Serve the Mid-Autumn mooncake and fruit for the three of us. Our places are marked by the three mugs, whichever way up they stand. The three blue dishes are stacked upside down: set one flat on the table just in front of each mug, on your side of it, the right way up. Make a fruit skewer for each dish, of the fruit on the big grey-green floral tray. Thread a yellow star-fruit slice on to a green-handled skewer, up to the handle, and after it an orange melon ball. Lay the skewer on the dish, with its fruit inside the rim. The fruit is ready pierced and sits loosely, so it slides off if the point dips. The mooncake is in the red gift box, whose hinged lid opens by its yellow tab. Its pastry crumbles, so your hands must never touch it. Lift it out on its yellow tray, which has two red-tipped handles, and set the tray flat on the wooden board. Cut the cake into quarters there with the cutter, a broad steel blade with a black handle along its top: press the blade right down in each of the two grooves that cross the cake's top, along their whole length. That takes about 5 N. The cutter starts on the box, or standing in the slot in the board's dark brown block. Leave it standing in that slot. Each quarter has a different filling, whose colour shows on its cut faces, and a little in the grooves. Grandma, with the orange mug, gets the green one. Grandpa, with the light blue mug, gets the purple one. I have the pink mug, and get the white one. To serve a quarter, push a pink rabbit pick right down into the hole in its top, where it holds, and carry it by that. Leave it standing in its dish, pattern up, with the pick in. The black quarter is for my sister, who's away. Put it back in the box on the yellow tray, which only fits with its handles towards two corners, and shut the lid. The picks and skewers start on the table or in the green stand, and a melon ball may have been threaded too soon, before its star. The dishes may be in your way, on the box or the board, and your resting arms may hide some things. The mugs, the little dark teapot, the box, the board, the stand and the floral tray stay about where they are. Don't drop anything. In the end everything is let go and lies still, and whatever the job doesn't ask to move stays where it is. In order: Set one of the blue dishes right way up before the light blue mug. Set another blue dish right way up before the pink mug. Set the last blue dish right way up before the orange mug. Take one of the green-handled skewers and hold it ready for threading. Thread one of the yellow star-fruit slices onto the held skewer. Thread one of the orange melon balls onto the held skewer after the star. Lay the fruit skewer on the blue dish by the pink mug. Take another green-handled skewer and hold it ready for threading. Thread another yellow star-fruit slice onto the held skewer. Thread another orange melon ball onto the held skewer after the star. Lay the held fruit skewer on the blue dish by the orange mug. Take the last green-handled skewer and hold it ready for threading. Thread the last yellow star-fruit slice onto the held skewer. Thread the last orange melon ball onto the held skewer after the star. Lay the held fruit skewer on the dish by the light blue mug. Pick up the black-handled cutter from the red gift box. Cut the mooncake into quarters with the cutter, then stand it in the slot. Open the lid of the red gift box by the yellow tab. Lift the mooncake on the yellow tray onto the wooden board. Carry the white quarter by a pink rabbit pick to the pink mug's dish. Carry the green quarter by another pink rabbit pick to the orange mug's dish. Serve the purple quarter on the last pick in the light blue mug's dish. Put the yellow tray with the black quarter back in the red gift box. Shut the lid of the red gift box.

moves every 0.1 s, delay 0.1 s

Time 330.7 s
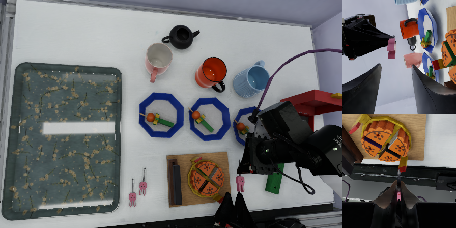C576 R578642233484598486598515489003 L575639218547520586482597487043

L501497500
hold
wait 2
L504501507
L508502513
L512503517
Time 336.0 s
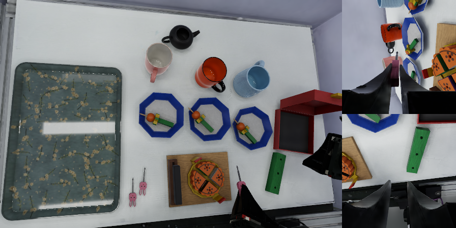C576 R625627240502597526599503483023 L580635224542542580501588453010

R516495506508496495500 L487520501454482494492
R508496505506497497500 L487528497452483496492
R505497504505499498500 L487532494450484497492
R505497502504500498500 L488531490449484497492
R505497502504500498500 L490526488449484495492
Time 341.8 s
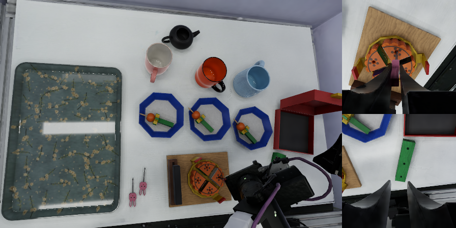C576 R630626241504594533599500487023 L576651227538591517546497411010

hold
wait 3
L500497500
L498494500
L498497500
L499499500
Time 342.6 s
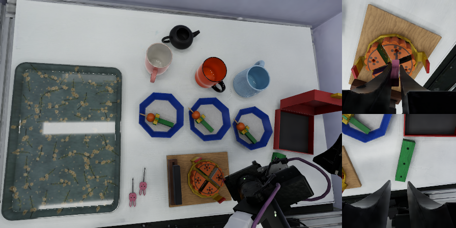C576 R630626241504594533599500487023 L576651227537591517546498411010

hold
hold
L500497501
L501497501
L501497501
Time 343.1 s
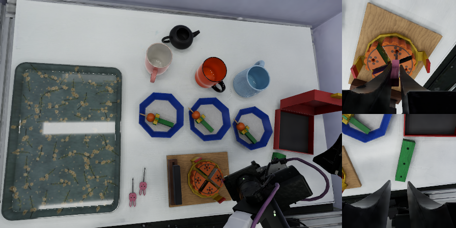C576 R630626241504594533599500487023 L575652227536592516546498411010

L501496501
L501496501
L501495501
L501495501
L501494501
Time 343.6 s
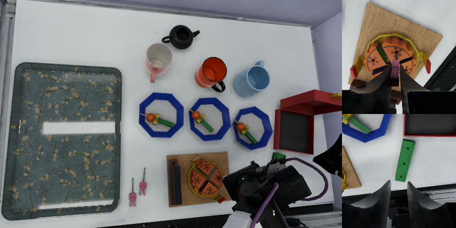C576 R630626241504594533599500487023 L575652227536592516546498411010

L501494501
L501495501
L501495501
L501495501
L501497501
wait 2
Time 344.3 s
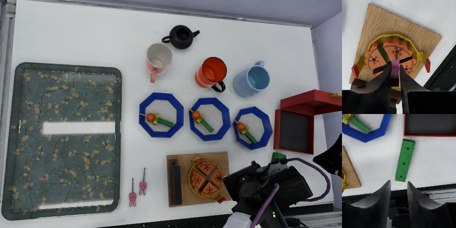C576 R630626241504594533599500487023 L575651227537591517546498411010

hold
L500502499
L498504499
L498508498
L497511498
L498513498
L499514499
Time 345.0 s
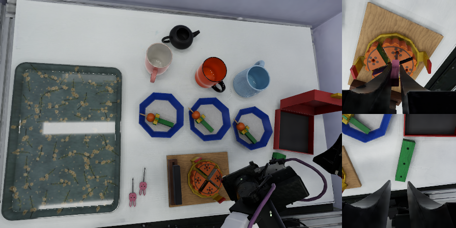C576 R630626241504594533599500487023 L575653227537591517546498411010

L500514499
L500515499
L500514499
L500512499
L499509499
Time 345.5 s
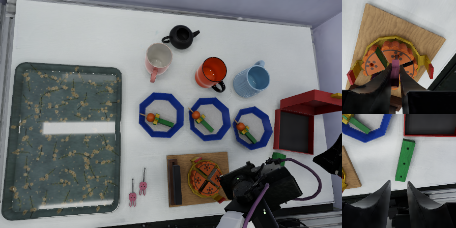C576 R630626241504594533599500487023 L575656227539591518546498411010

L499508499
L499508499
L499509498
L499508498
L499508499
L499508499
L499508499
L499508499
L499508499
L499508499
L499508499
L499508499
L499499499
L498490499
L498479499
L498469498
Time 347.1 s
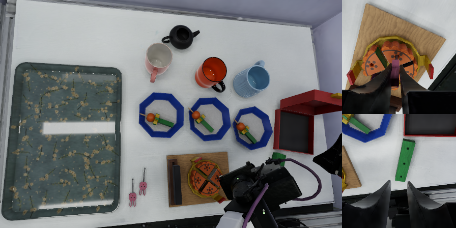C576 R630626241504594533599500487023 L575655227538591518546498411010

L496461497499499501492
L492461495497497501492
L475464504495490502492
L461464515493483502492
L447460535494476502492
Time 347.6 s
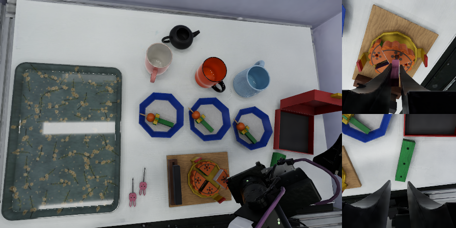C576 R630626241504594533599500487023 L573644229537591518550497413010

L440453548496473501492
L440448554498473500492
L439449553498473502492
L440458551497475503492
L442472550495477505492
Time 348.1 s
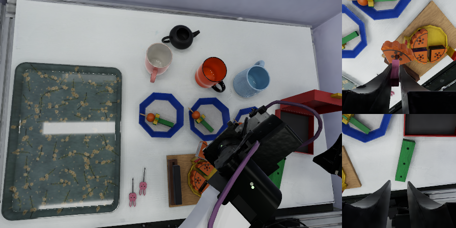C576 R630626241504594533599500487023 L551624254533589533576495436010

L451511550493485507492
L459538550492493508492
L475556541494502507492
L489559538498510504492
L502554529500512501492
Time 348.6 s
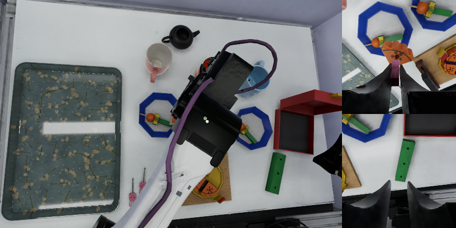C576 R630626241504594533599500487023 L533634274521592532585499448010

L509544527503512497492
L512535520503509496492
L511531514503507496492
L510519509502505497492
L508509506501503497492
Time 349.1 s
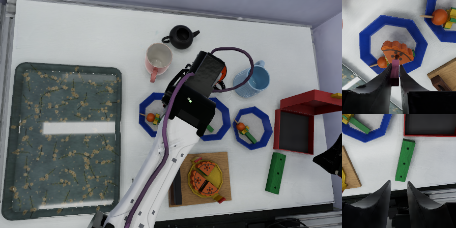C576 R630626241504594533599500487023 L534650279523592530580499440010

L507499505502502497492
L506499503501502497492
L505500501
L504500500
L503500499
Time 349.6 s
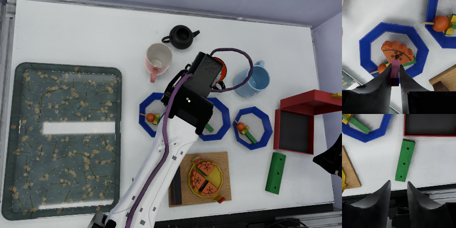C576 R630626241504594533599500487023 L535650281525591532579499439010

hold
hold
hold
hold
hold
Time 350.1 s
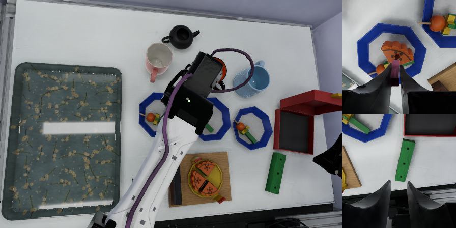C576 R630626241504594533599500487023 L536650281527591532579498438010

hold
L499504501
L499509501
L499513501
L499517501
L499517500
L500514501
L500512501
L500513500
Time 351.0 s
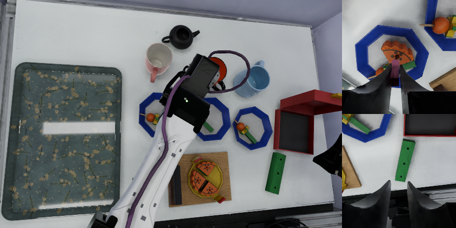C576 R630626241504594533599500487023 L536653281527591532579498438010

L499512499
L499508499
L500505500
L500504499
L499504499
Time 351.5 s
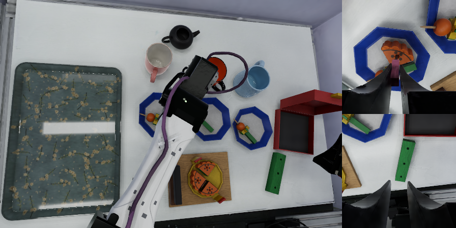C576 R630626241504594533599500487023 L536655281527591532579498438010

L499504499
L499504499
L499503499
hold
hold
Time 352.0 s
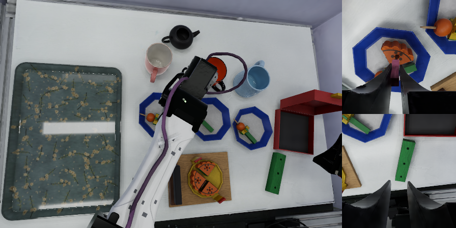C576 R630626241504594533599500487023 L536656281527591531579498438010

hold
L499501499500500501526
L499501499500500500526
L499501499499500501523
L500497500
L501495502
L500495501
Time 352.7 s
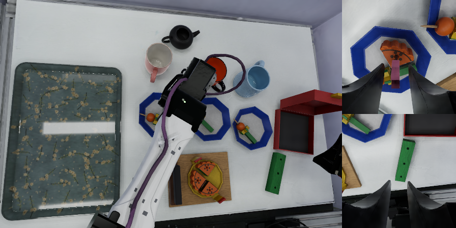C576 R630626241504594533599500487023 L535657281527591531579498438034

L500496501
hold
L499501499
L499492499
L499482499
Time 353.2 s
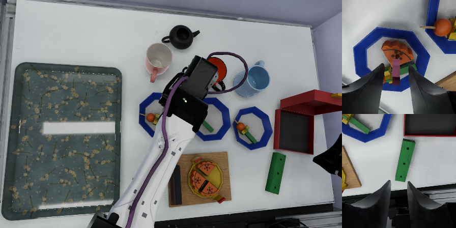C576 R630626241504594533599500487023 L536655281527591531579498438034

L499467498503500499500
L498457496505500497500
L497465491510500494500
L497465490517501490500
L499464490524501486500
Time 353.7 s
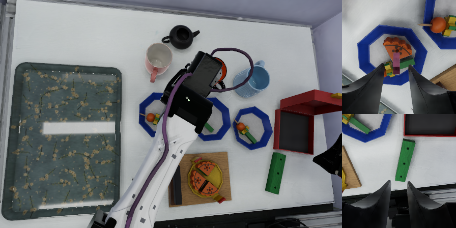C576 R630626241504594533599500487023 L534650279528590533579498438034

L505462498531502482500
L510464504535502479500
L510469504536501479500
L506476495532498481500
L503478487528494482500
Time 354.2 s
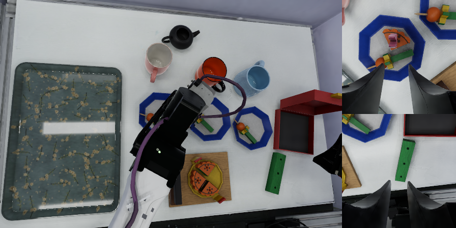C576 R630626241504594533599500487023 L530646271540573555579504438034

L495490471514486488500
L488502457501479494500
L480516447488473499500
L470532438479470503500
L463543432473468506500
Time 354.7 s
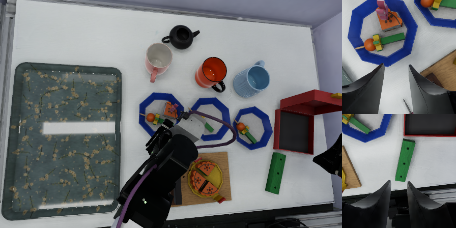C576 R630626241504594533599500487023 L527649255532572562588502452034

L460547429471468508500
L465539439475473508500
L471530449480477506500
L480518467488483504500
L487510480494489502500
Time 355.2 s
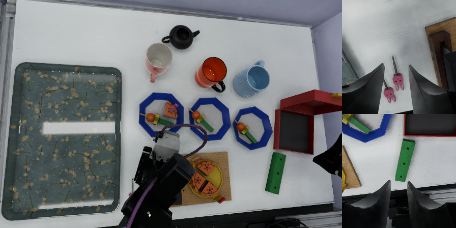C576 R630626241504594533599500487023 L517662235510590543598500478034

L492504488498493501500
L494503492500495500500
L495502493501496500500
L495502494501497500500
L497500496
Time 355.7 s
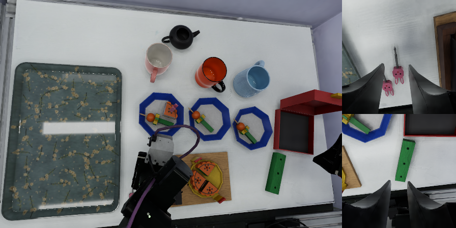C576 R630626241504594533599500487023 L515663232508591541598500483034

hold
hold
hold
hold
hold
